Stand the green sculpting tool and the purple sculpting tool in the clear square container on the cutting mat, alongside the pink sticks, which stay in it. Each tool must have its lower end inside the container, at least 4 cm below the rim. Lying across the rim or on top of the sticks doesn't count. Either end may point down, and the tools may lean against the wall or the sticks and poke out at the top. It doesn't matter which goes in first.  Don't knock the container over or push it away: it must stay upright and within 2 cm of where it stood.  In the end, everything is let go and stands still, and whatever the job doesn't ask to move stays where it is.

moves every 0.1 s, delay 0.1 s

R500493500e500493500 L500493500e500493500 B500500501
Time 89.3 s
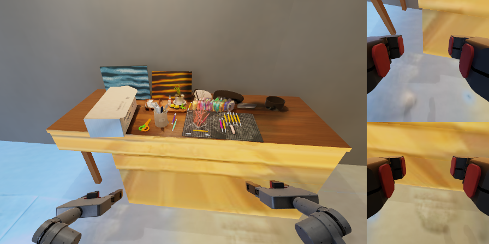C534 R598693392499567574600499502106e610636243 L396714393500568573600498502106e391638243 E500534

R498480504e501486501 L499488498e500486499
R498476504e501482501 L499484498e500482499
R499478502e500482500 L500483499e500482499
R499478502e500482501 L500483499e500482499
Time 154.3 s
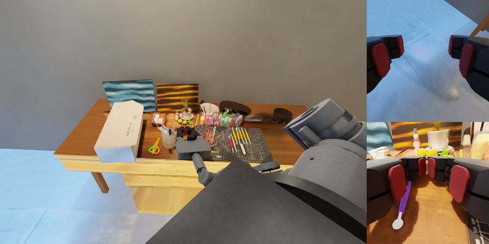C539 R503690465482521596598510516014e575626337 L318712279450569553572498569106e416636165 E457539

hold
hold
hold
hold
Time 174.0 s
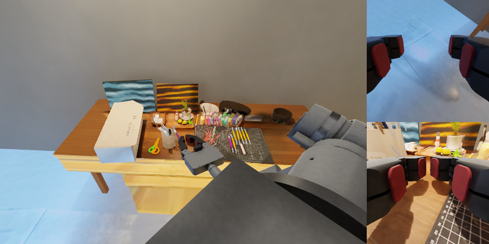C539 R503687440459521589591501542011e602621335 L318712279450568553572498569106e416636165 E457539

R500500500500500500507
R500500500500500500508
R500500500500500500513
R500500500500500500513
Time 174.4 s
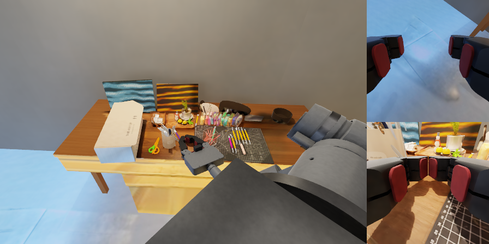C539 R503687440459521589591501542012e602621335 L318712279450568553572498569106e416636165 E457539

R500499500500500500509
hold
R499500502
R499502503
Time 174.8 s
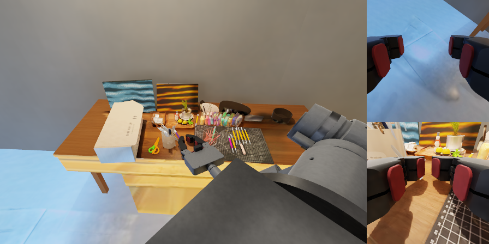C539 R503687440459521589591501542014e602621335 L318712279450568553572498569106e416636165 E457539

R499502503500500500506
R498501502500500500510
R498501502500500500512
R499502502500500500509
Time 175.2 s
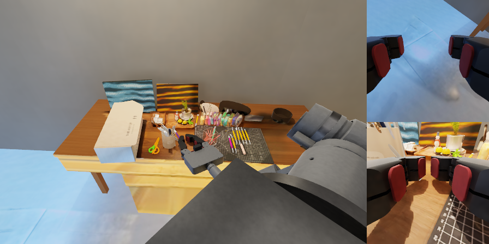C539 R502687441459521589591501541019e601622335 L318712279450568553572498569106e416636165 E457539

R500501501500500500505
hold
hold
hold
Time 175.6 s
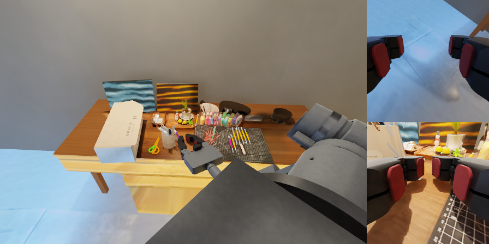C539 R502688442459521589591501541021e601622335 L318712279450568553572498569106e416636165 E457539

hold
hold
hold
R499500500500500500506
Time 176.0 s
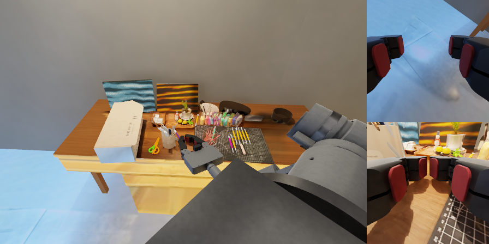C539 R502688442459521589591501541008e601622335 L318712279450568553572498569106e416636165 E457539

R500500500500500500513
R500500500500500500512
R500500500500500500507
hold
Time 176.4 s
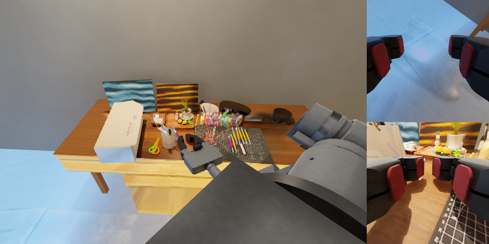C539 R502688442459521589591501541022e601622335 L318712279450568553572498569106e416636165 E457539

hold
hold
hold
hold
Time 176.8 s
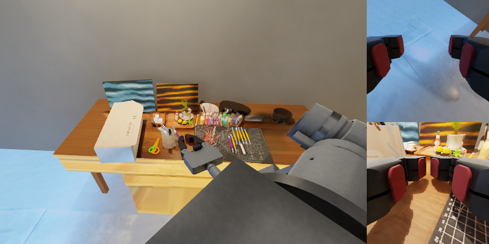C539 R502688442459521589591501541013e601622335 L318712279450568553572498569106e416636165 E457539

R500501500500500500506
R500500500500500500508
R500500500500500500513
R500501500500500500512
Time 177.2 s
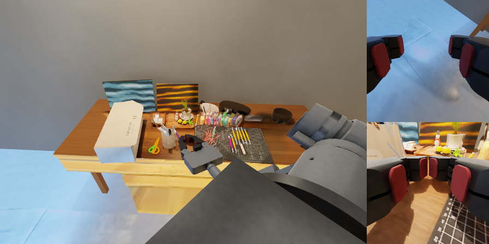C539 R502688442459521589591501541012e601622335 L318712279450568553572498569106e416636165 E457539

R500500500500500500508
R500500500500500500505
hold
hold
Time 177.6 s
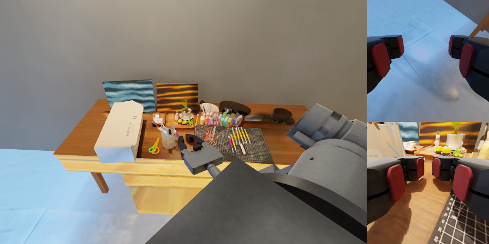C539 R502688442459521589591501541022e601622335 L318712279450568553572498569106e416636165 E457539

hold
hold
hold
R500499500500500500505
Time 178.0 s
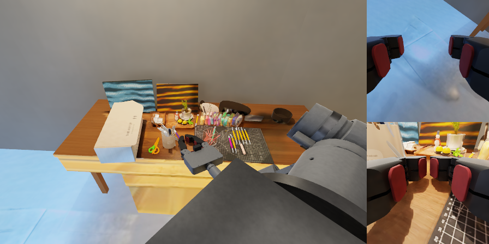C539 R502688442459521589591501541010e601622335 L318712279450568553572498569106e416636165 E457539

R500499500500500500509
R500500500500500500513
R500500500500500500513
R500500500500500500509
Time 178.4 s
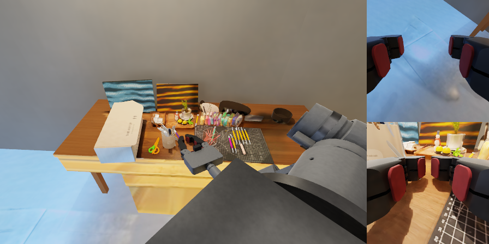C539 R502688442459521589591501541020e601622335 L318712279450568553572498569106e416636165 E457539

hold
hold
hold
hold
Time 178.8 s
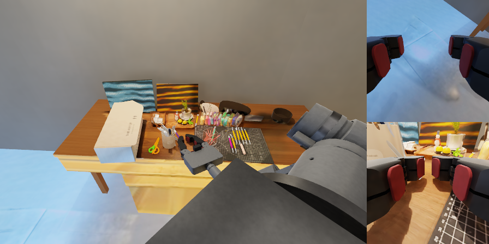C539 R502688442459521589591501541020e601622335 L318712279450568553572498569106e416636165 E457539

hold
hold
R500500500500500500507
R500500500500500500509
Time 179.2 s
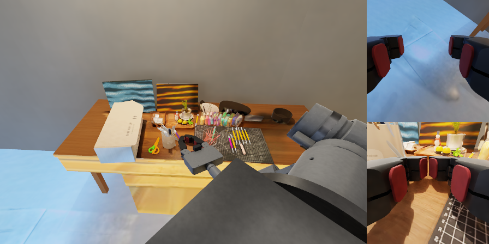C539 R502688442459521589591501541008e601622335 L318712279450568553572498569106e416636165 E457539

R500499500500500500510
R500500500500500500513
R500500500500500500508
hold
